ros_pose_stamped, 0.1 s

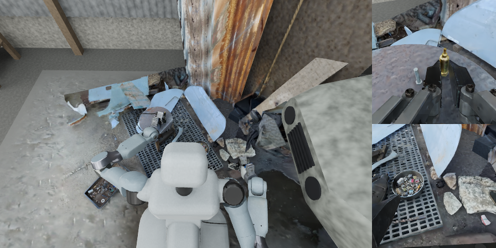R 300 -338 358, 78 20 -58, 25 -97 0, 101. L 677 169 330, 87 -22 -43, -27 -96 -4, 10. Camera -199 -7 1617, 52 0 -86, 1 -100 0
right_pose: {position: {x: 0.2998, y: -0.3383, z: 0.3584}, orientation: {x: -0.883, y: -0.115, z: -0.452, w: 0.057}}
right_gripper: {position: 0.1014}
left_pose: {position: {x: 0.6766, y: 0.1694, z: 0.3303}, orientation: {x: 0.838, y: -0.125, z: 0.529, w: 0.055}}
left_gripper: {position: 0.0101}

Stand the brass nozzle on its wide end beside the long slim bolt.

left_pose: {position: {x: 0.6755, y: 0.1677, z: 0.3300}, orientation: {x: 0.837, y: -0.118, z: 0.531, w: 0.055}}
left_gripper: {position: 0.0039}
